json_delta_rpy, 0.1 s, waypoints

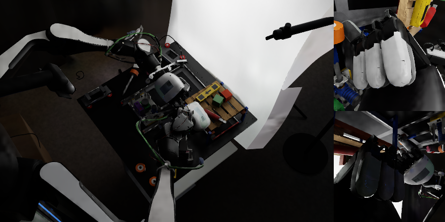R 417 -130 118, 0 81 -58, -95 17 25, 87, tips 32 127 72, 34 14 80, 23 74 6, 39 72 -7, 54 70 -20. L 530 -27 30, 1 -8 -100, -21 -98 7, 33, tips 36 -103 74, 36 -44 77, 19 -74 13, 34 -73 -1, 48 -73 -14. Camera 27 -540 1142, 33 39 -86, 76 -65 0

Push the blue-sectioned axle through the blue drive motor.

{"right": {"position": {"x": 0.5, "y": 0.2, "z": 0.8}, "rotation": {"roll": -0.1, "pitch": 0.0, "yaw": -0.1}, "grip": 0.97, "thumb": {"thumb_x": 0.1, "thumb_y": -0.3, "thumb_z": 0.0}, "index": {"index_x": 0.1, "index_y": 0.5, "index_z": 0.0}}, "left": {"position": {"x": -5.6, "y": 2.3, "z": -0.3}, "rotation": {"roll": 0.1, "pitch": 0.1, "yaw": 0.0}, "grip": 0.10, "thumb": {"thumb_x": 0.0, "thumb_y": -0.2, "thumb_z": 0.0}, "index": {"index_x": 0.0, "index_y": 0.1, "index_z": 0.0}}}
